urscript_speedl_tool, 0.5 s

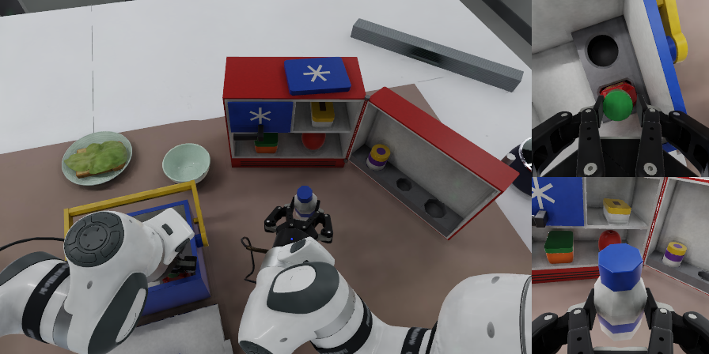R 91 658 365, 28 33 90, 96 -12 -25, 51. L -197 716 242, 2 97 23, 100 -1 -4, 43. Camera 834, 0 83 55, 100 0 0

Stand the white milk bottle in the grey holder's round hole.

speedl(in_tool([0.009, -0.117, -0.034, 0.25, 0.09, -0.15]), a=5) # right
rq_move(227) # right
speedl(in_tool([0.000, -0.001, 0.001, 0.00, 0.00, 0.00]), a=5) # left
rq_move(130) # left
